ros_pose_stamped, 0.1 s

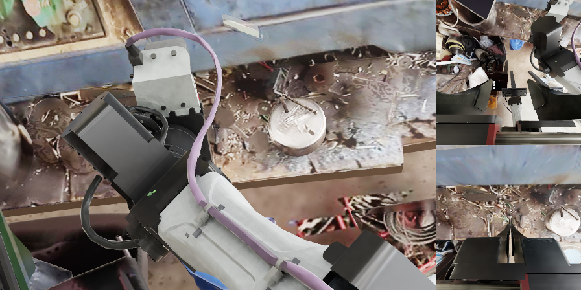R 439 46 35, 73 -12 -68, -17 -99 -1, 3. L 274 189 307, 50 -2 -87, -3 -100 0, 87. Camera 140 -43 714, 39 8 -92, -24 -95 -18
right_pose: {position: {x: 0.4393, y: 0.0458, z: 0.0346}, orientation: {x: 0.912, y: -0.081, z: 0.400, w: 0.028}}
right_gripper: {position: 0.0030}
left_pose: {position: {x: 0.2744, y: 0.1889, z: 0.3070}, orientation: {x: 0.966, y: -0.013, z: 0.258, w: 0.006}}
left_gripper: {position: 0.0870}

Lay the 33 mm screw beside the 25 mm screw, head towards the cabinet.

right_pose: {position: {x: 0.4449, y: 0.0465, z: 0.0393}, orientation: {x: 0.906, y: -0.089, z: 0.413, w: 0.028}}
right_gripper: {position: 0.0000}
left_pose: {position: {x: 0.2742, y: 0.1888, z: 0.3072}, orientation: {x: 0.966, y: -0.013, z: 0.258, w: 0.006}}
